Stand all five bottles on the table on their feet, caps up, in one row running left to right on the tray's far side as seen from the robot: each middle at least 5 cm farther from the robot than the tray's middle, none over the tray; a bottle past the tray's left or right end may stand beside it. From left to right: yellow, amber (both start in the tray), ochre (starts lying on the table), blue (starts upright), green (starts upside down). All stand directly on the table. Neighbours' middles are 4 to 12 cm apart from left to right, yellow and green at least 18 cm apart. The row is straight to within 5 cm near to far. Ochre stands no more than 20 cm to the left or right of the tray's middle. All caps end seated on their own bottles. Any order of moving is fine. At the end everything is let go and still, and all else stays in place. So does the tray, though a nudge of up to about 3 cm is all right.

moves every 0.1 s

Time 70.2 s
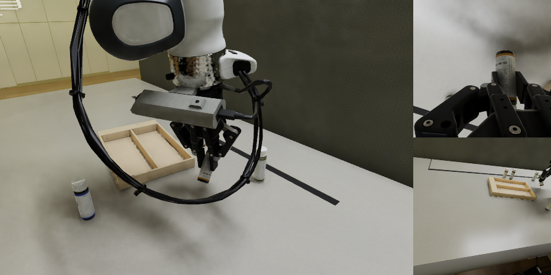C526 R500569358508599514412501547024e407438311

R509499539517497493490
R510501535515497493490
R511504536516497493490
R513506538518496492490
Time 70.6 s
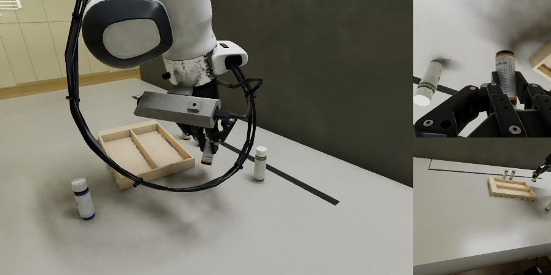C526 R500567370515595528411501545024e408438308

R512508531515497494490
R513509530517497493490
R515509531519497492490
R514509523515498494490
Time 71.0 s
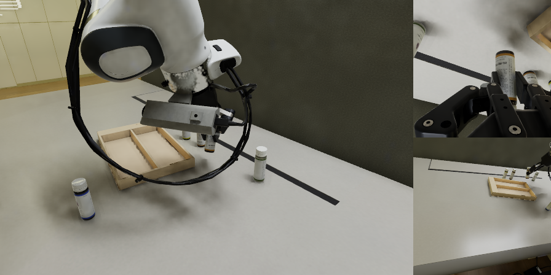C526 R502566384521586546409500541024e413444302

R514511520517498494490
R514511518517498493490
R514511515515498494490
R513515510516498494490
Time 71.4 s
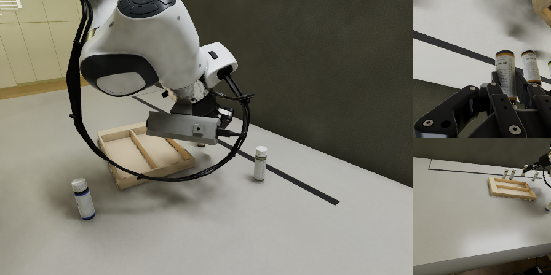C526 R503565390525576560407500538024e419453292

R513519508517498494490
R512523504514498495490
R512527499510500497490
R511529496506500498490
